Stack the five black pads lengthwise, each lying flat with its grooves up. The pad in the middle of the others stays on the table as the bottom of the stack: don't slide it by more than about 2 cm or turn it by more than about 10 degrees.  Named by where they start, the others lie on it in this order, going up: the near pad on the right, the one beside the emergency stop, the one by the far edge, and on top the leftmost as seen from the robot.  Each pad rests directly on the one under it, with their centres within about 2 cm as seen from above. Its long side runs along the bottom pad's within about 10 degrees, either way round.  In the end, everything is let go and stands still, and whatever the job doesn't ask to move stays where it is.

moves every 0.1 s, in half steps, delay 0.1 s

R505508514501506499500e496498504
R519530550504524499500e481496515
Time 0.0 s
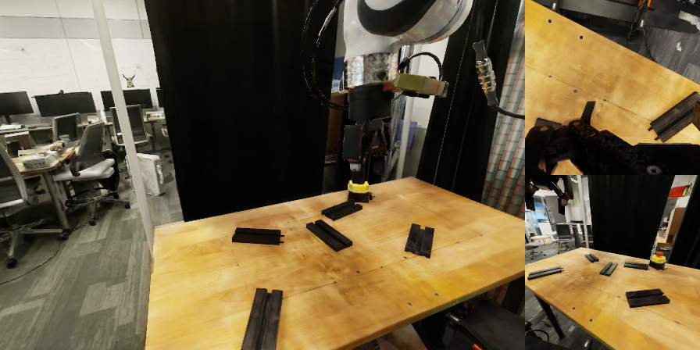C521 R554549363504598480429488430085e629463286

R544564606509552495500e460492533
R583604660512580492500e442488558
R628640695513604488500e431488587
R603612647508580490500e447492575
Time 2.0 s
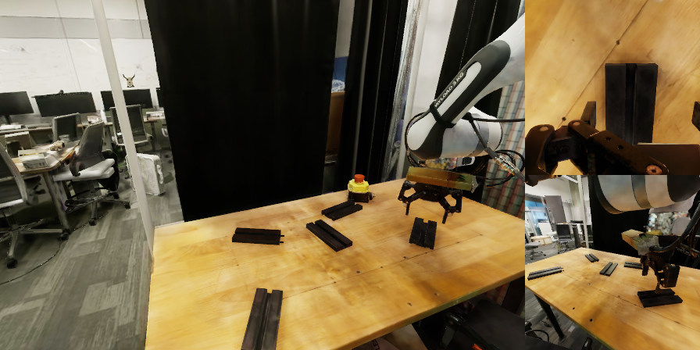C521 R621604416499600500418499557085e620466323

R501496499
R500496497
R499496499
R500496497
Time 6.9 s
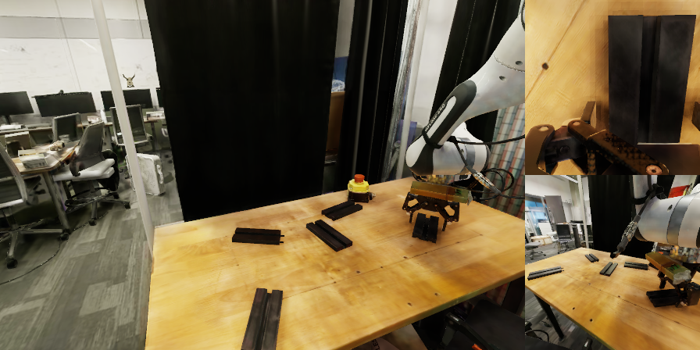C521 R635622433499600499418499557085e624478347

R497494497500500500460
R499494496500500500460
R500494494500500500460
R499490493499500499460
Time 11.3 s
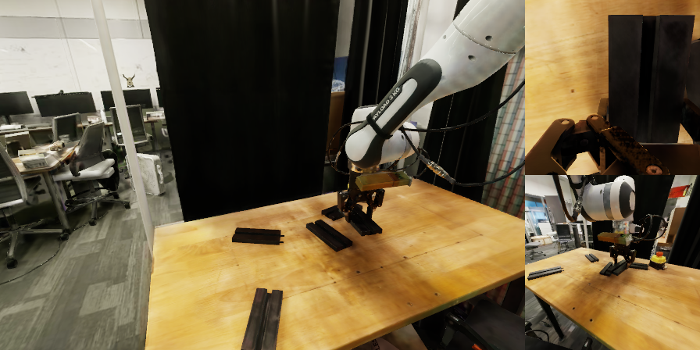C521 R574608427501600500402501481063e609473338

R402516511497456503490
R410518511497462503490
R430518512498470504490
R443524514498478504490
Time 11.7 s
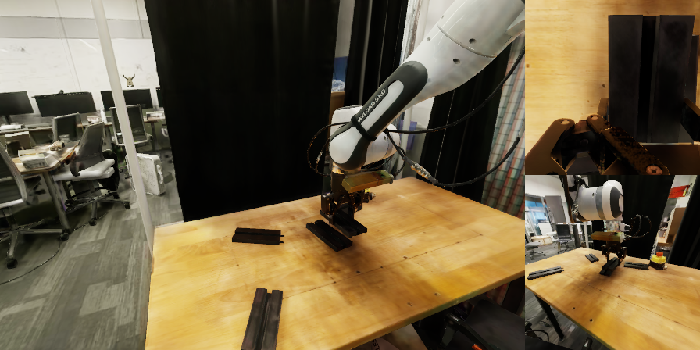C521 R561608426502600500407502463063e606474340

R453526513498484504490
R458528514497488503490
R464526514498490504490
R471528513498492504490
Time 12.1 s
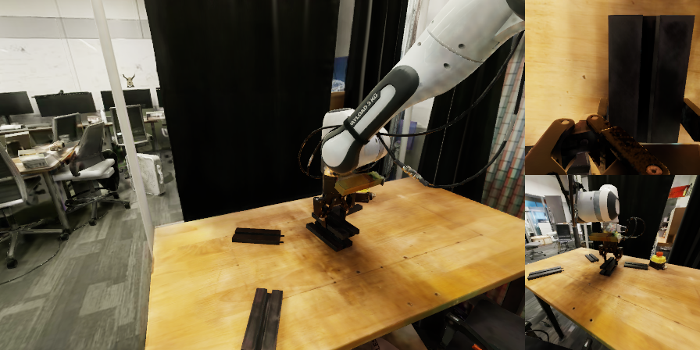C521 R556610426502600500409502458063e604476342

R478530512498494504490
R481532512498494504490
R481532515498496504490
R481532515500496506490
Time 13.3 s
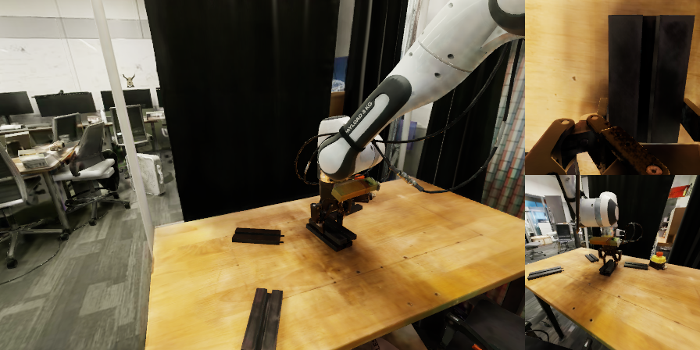C521 R554615426502600499410501456063e603479346

R490512509
R493506507
R497500503
R497496500
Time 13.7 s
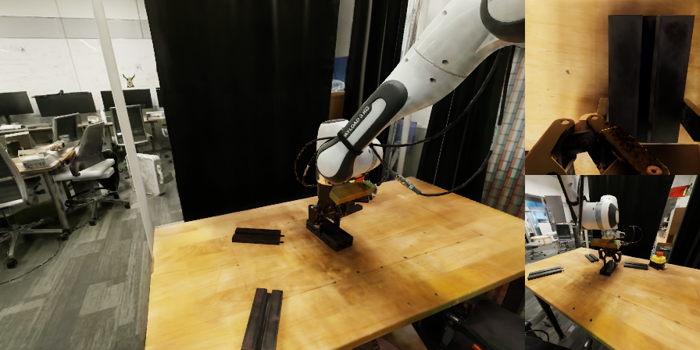C521 R553617427500600499410500456063e603480348

R500496497
R500496497
R502498496
R503498497
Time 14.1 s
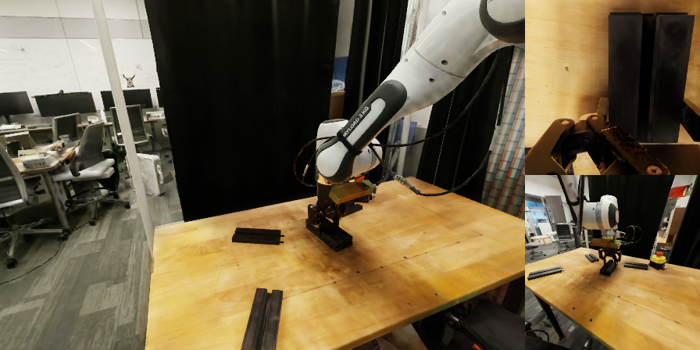C521 R552617428500600499411500455063e603481348

R503498497
R503498497
R503498497
R503498497
R503498497500500500522
R503498497500500500522
R503482497500500500522
R503468497500500500514
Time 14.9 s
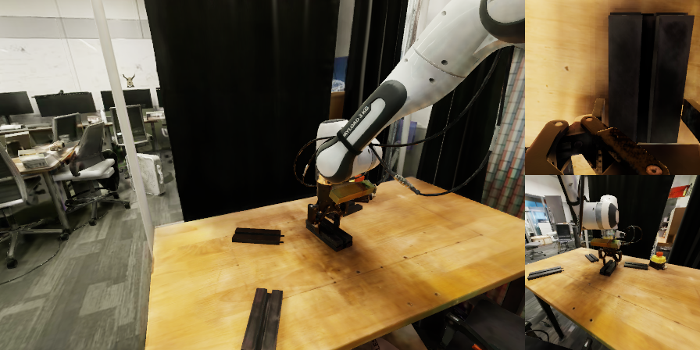C521 R552617428500600499411500455075e603480347

R508452506500512500505
R515442513497522500500
R524452524497538500500
R528464534496550498500
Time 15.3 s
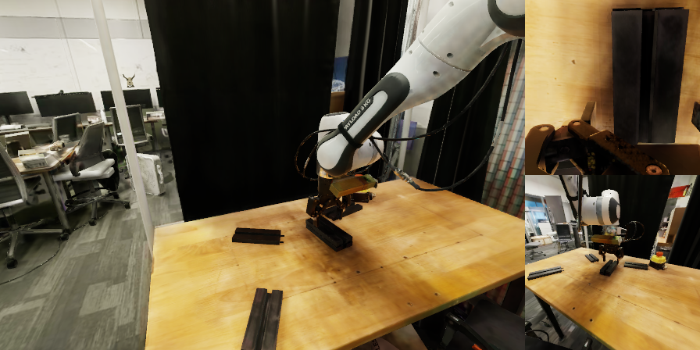C521 R553611430499600500409499459084e604479346

R529482538497558497500
R529494541497560497500
R526502544497562497500
R523508546496562498500
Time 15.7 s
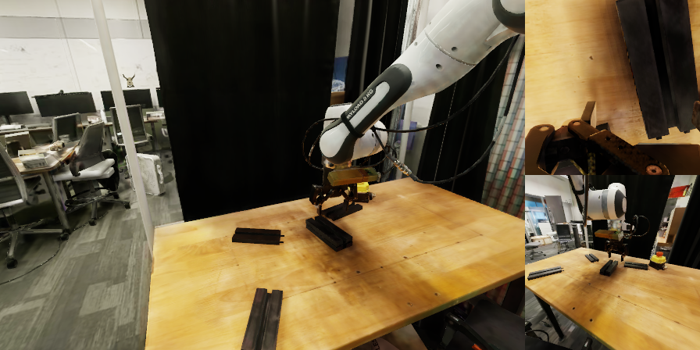C521 R558607435499600501401499483084e605478345

R522514548496564498500
R517516549496564498500
R517516549494564497500
R516516550494562497500
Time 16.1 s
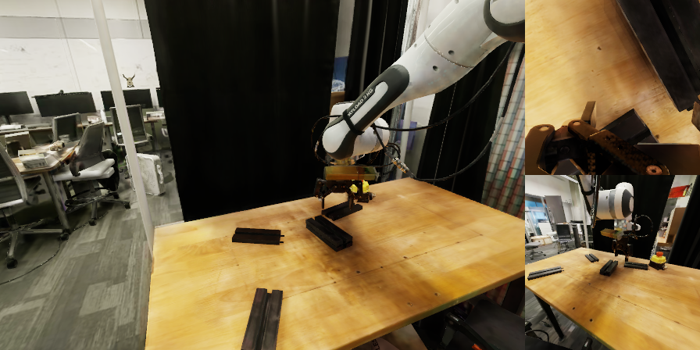C521 R563607442498600501401498513084e605480348

R517516552494562497500
R517516552497562497500
R517516552497562497500
R517516552496562496500
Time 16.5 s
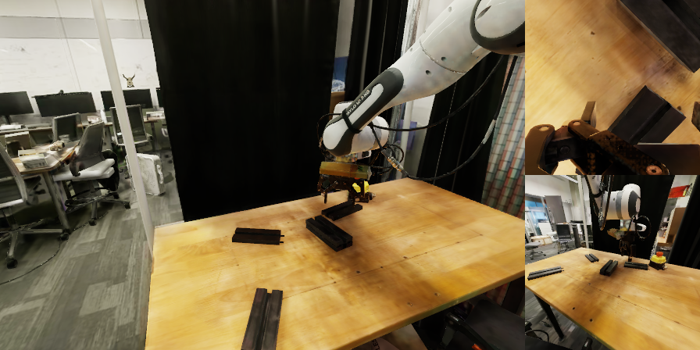C521 R567607449498600501409498541084e604483351

R517514552494564497500
R519514553494564497500
R517516552497560497500
R516516548496554496500
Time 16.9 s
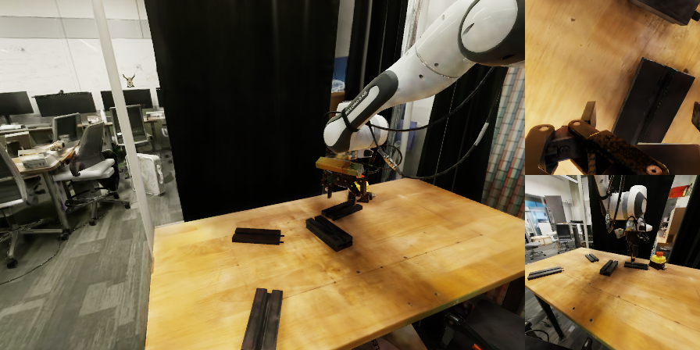C521 R571607456498600501425498566084e604486354

R511516539496546496500
R507516531496536496500
R503514527497528497500
R503514524497522497500
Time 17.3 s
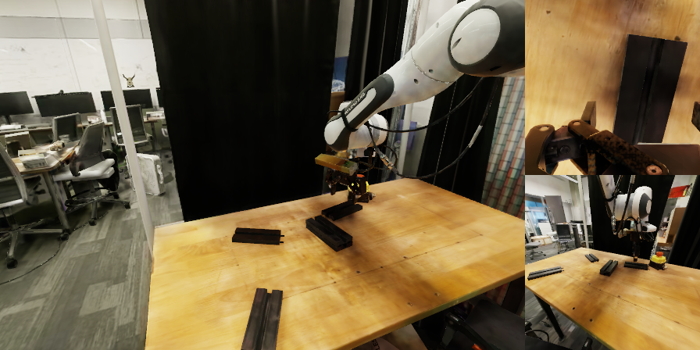C521 R574608461498600501439498579084e603489357

R503512521496518496500
R505512520496518496500
R503512521496518496500
R502512517496514496500
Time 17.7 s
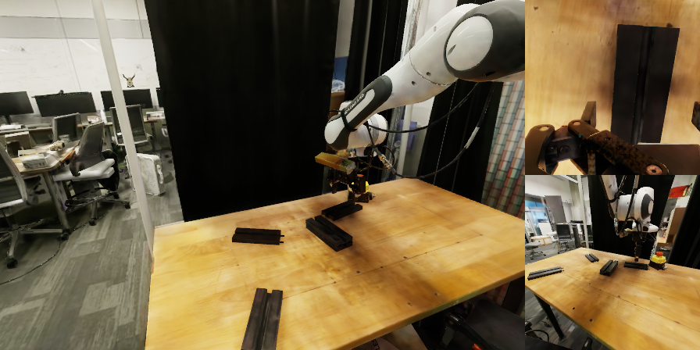C521 R576608464498600501444498583084e603491358

R499512511496510496500
R495512507497508497500
R496512504497508497500
R496512504497508497500
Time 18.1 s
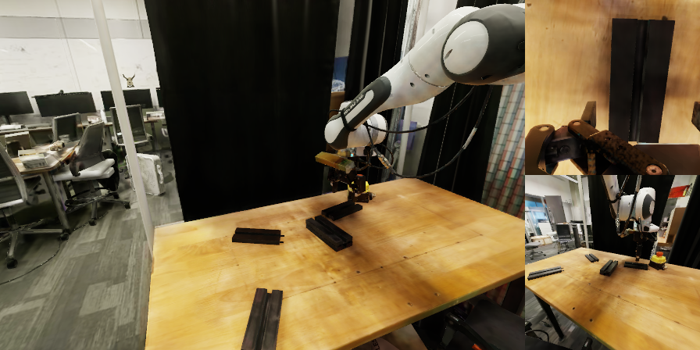C521 R576608465498600501446498584084e603492359

R496512504497508497500
R497510503497506497500
R497508503
R499504501
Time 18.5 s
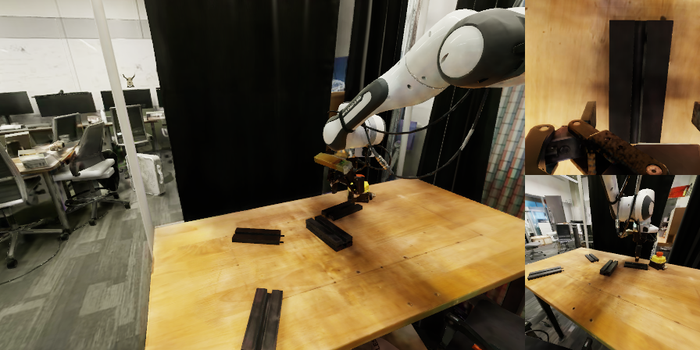C521 R576609465499600500448499586084e602493360

hold
hold
hold
hold
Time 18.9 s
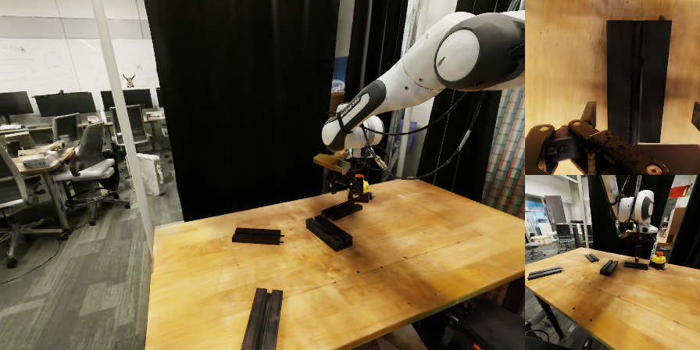C521 R575610466499600500449500586084e601494360

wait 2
R500516497
R500530494
R500538494
R500542497
R499538501
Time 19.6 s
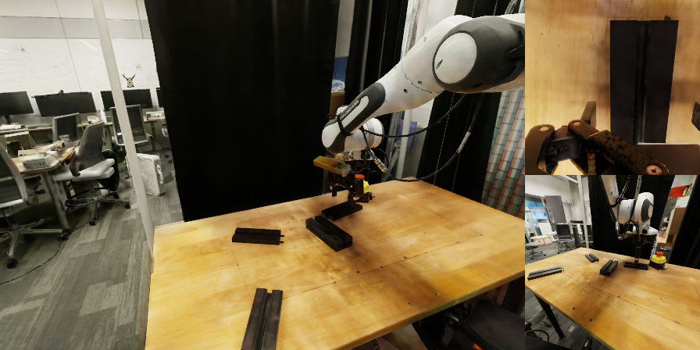C521 R576613465500600499449501586084e601495361

R497532506
R497528506
R498520507
R497520508
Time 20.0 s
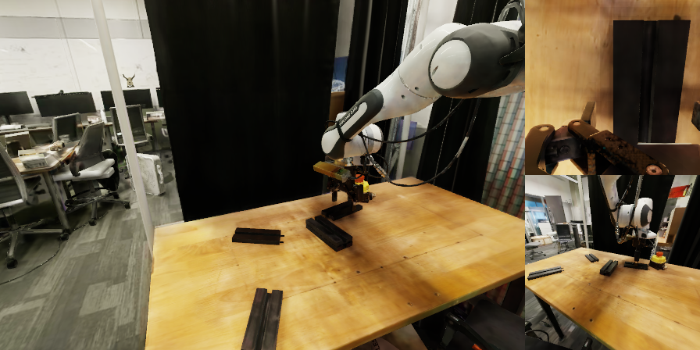C521 R576617464500600498449502586084e600497362

R497520508
R497522508
R497520508
R497514508
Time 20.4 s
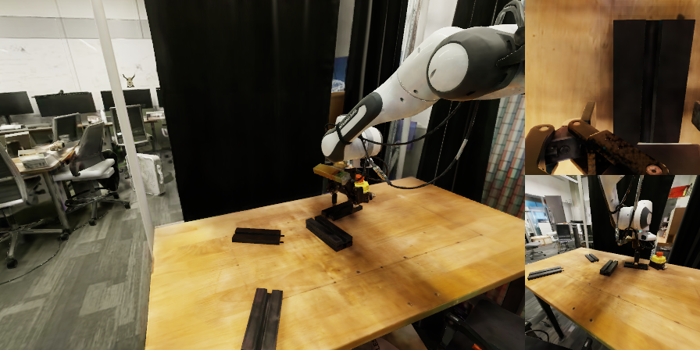C521 R576619464500600498449502586084e600498363

R497510508
R497506508
R497504508
R497504508
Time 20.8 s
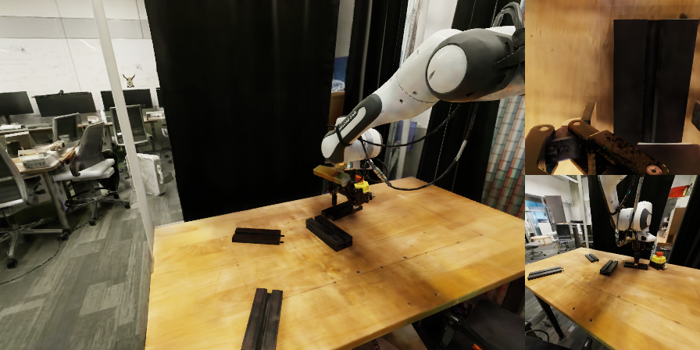C521 R576620464500600498449502586084e600498363

R497504506
R499504501
hold
hold
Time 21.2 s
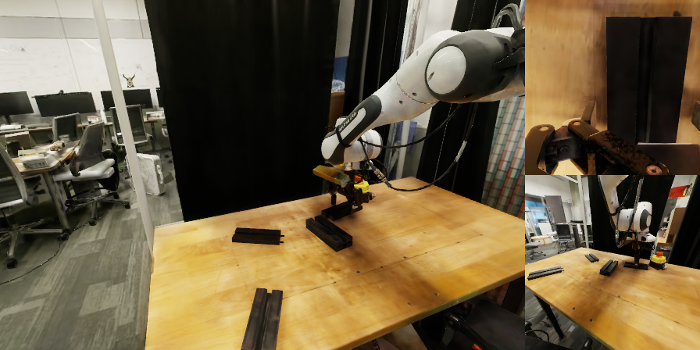C521 R576621466500600500449500586084e600498364

R499500496
R499498496
R499498496
R500498497
R500496497
R501496499
R501496499
R501496499499500501460
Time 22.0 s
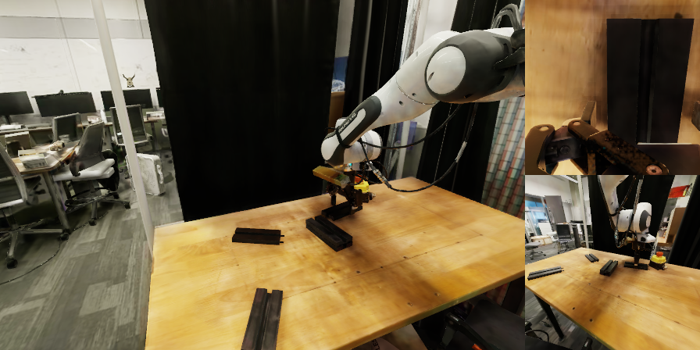C521 R575621465500600500449500586084e600498364

R501496499499500501460
R501496499500500500460
R501494499500500500460
R500484497499498499460
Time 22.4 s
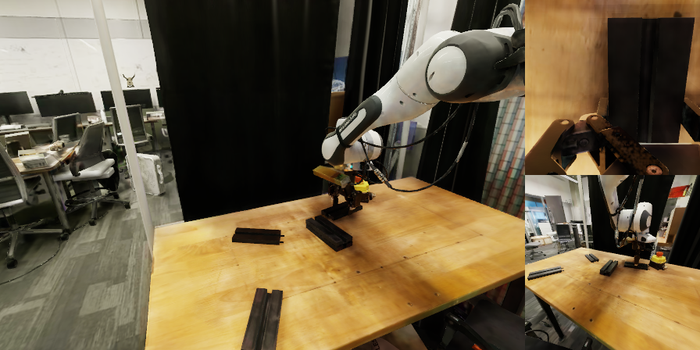C521 R576621465499600500449499586064e600498364

R500476497499498499460
R502456496499498499460
R503438494
R503434492
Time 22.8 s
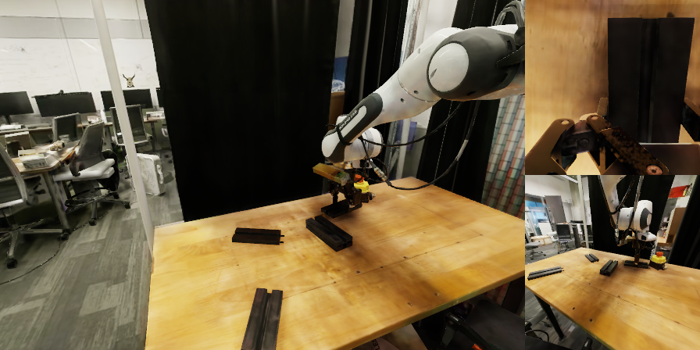C521 R575618466499600501449498586063e601497363

R505438490
R505460490
R505480490
R505494490
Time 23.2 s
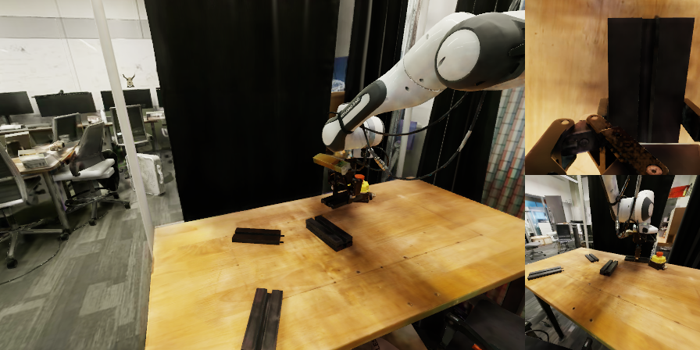C521 R575610466498600501449498586063e601494360

R505500490
R505500490
R505498493
R503498494
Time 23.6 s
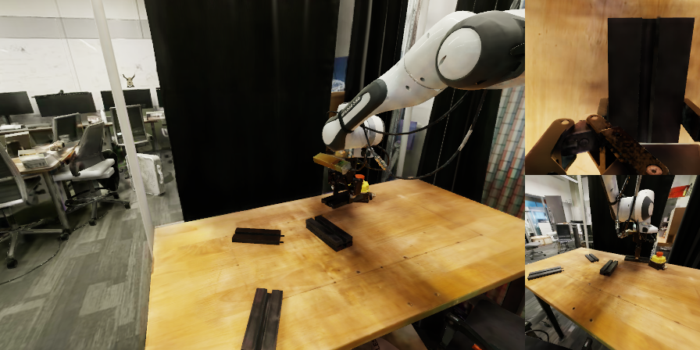C521 R575610466499600501449499586063e601493360

R503496497
R503496500
hold
hold
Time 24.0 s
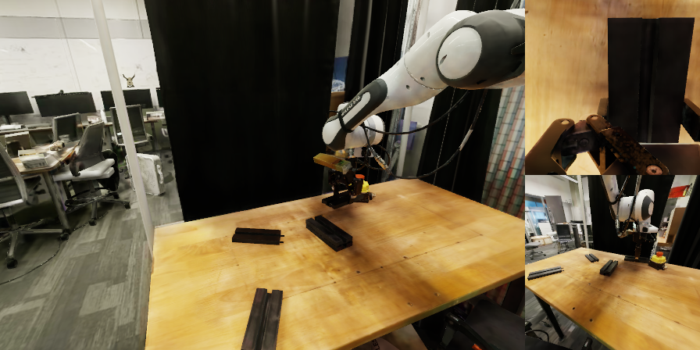C521 R575609465499600499449500586063e602493360

hold
hold
hold
hold
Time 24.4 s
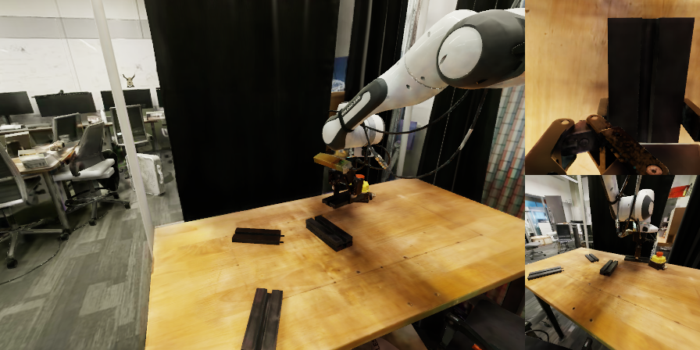C521 R576609465499600500449500586063e601493360

hold
R491496487500492500490
R483490472500484500490
R478488461500470500490
R474486451500458500490
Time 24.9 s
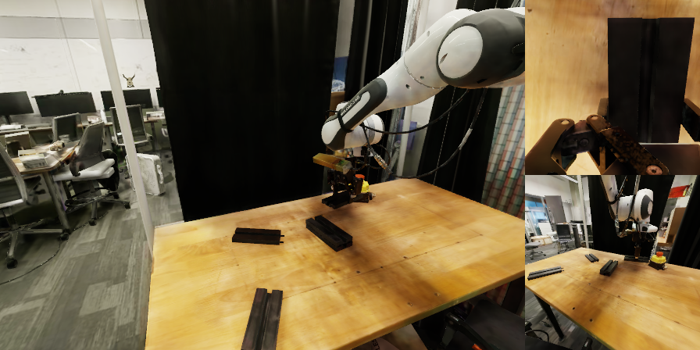C521 R574609464500600500445500583063e601492359

R474486448501452501490
R476488446501448501490
R477490448503448503490
R477494451503446503490
